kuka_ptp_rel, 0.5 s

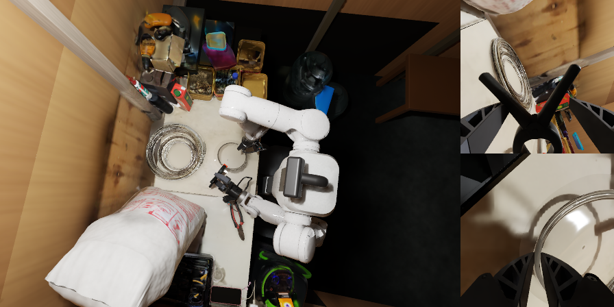R joints 13 -84 -98 -127 33 12 -36, 216 -181 40, 15 29 -94, 63 71 32, 8. L joints 124 -93 -80 -94 -56 2 -33, 340 19 109, 90 -44 0, -15 -31 94, 89. Camera 247 69 1360, 3 -15 -99, -99 -17 0

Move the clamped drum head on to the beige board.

R: GRIP(0.0)
L: PTP_REL {A1 1.87, A2 0.65, A3 -0.32, A4 -1.00, A5 -0.30, A6 -0.22, A7 -1.05}
L: GRIP(89.7)
